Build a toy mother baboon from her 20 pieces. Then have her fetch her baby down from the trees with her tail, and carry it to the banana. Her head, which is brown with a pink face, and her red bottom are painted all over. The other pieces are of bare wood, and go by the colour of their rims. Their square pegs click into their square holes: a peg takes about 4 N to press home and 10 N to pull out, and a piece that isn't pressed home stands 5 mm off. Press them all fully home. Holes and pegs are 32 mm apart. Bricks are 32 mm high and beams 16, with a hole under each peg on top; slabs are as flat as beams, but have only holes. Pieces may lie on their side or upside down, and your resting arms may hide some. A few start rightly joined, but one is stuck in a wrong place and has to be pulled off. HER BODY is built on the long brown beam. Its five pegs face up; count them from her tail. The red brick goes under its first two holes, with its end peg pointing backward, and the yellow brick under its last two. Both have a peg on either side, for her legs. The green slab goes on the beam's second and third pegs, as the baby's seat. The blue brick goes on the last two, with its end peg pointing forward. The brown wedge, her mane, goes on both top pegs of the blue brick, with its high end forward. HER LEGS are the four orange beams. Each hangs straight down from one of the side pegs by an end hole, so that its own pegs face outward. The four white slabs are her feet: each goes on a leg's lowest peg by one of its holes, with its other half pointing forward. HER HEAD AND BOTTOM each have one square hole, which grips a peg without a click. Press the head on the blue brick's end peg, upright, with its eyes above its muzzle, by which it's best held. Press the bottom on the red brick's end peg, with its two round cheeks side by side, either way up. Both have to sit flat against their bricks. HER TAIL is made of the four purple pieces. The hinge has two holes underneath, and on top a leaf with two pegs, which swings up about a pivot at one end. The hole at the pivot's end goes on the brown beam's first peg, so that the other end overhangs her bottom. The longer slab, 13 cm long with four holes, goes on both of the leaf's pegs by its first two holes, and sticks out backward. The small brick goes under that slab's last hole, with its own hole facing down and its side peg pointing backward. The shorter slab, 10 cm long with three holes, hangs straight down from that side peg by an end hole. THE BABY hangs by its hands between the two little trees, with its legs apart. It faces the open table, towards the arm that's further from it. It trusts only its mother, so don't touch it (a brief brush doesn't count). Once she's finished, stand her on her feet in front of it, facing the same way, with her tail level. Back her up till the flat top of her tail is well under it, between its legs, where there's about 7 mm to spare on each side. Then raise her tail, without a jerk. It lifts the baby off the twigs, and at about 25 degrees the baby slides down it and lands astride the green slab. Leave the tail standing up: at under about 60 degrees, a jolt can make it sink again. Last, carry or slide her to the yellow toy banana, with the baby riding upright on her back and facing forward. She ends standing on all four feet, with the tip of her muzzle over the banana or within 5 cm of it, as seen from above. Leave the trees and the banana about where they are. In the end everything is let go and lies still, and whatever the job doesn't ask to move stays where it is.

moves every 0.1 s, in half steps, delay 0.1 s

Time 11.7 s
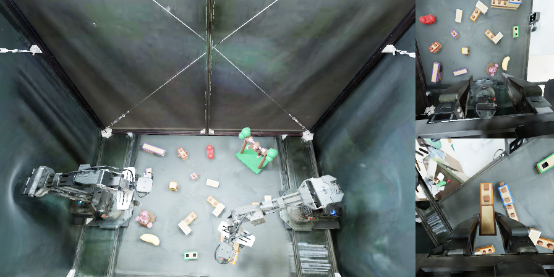C563 R526781263501585448411524539031 L436739305535593496498497400062

R370488547458488549490
R378512557465496547490
R395546562477506540490
R409568563484514531490
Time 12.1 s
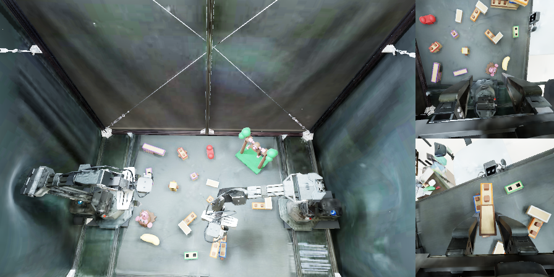C563 R509786272486574434405510531031 L436739305535593496498497400062

R434574553492514523490
R454576544494512517490
R473556524497508512490
R482538512498506508490
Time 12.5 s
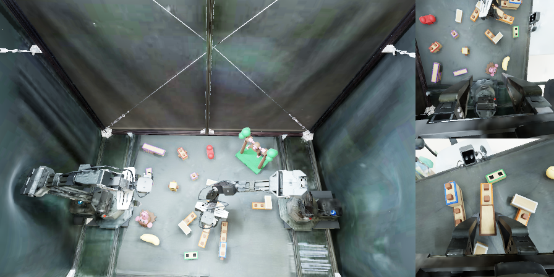C563 R501802281476570433407503536031 L436739305535593496498497400062

R487516503498504506490
R489502501498504506490
R490492497498502506490
R490488497498502506490
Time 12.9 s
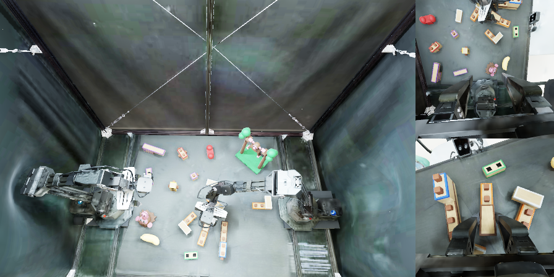C563 R501807281475570433407503537031 L436739305535593496498497400062

R490486497498502506490
R490484499498502506490
R490482499498502506490
R490482497
